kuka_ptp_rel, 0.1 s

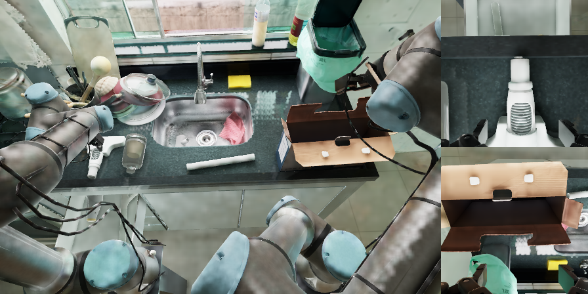R joints 45 -128 110 -94 -70 -41, 369 -351 419, 48 1 -88, 0 100 1, 88. L joints 101 -84 120 -127 -90 11, 428 516 84, 0 0 -100, 1 100 0, 87. Camera -101 5 917, 53 0 -85, -3 -100 -2

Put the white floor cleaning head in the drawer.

R: GRIP(87.6)
L: PTP_REL {A1 0.00, A2 0.53, A3 0.38, A4 -0.90, A5 0.00, A6 0.00}
L: GRIP(78.2)
